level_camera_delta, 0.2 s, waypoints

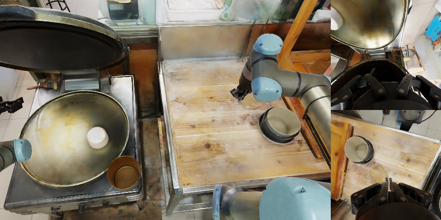R 353 694 532, 9 99 11, -90 13 -42, 6. L -601 714 505, 2 54 84, -100 0 3, 80. Camera 940, 4 83 55, 100 -5 0

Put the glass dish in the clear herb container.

R610519494496537500494 L499500500500500500499
